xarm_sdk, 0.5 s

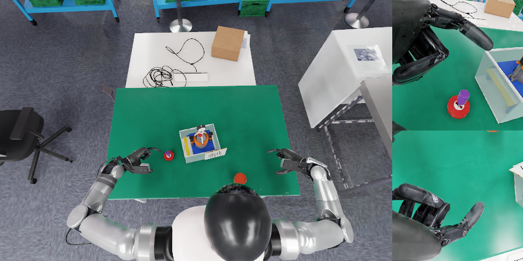R 329 -331 262, -16 75 -64, 98 21 0, 96, tips 35 91 145, 48 176 148, 30 99 79, 7 105 80, -18 110 73. L 363 275 260, -23 -73 -64, -95 31 -1, 96, tips 95 -82 130, 95 -169 138, 48 -91 76, 27 -99 79, 11 -103 74. Camera 51 53 1287, 42 0 -91, -4 -100 -2
right.set_servo_cartesian([329.1, -331.0, 261.8, 180.0, -49.9, 102.0])
right.set_gripper_position(800)
right.move_thumb(35.3, 90.7, 144.6)
right.move_index(48.3, 176.1, 147.6)
right.move_middle(29.9, 99.1, 79.4)
right.move_ring(6.7, 105.3, 80.1)
right.move_little(-18.3, 110.3, 73.1)
left.set_servo_cartesian([363.4, 274.6, 260.1, -179.4, -50.2, -108.5])
left.set_gripper_position(806)
left.move_thumb(94.9, -81.7, 129.9)
left.move_index(95.2, -169.0, 137.6)
left.move_middle(47.6, -91.2, 75.6)
left.move_ring(27.3, -98.9, 79.3)
left.move_little(11.0, -103.4, 74.3)

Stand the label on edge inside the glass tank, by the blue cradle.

finish()
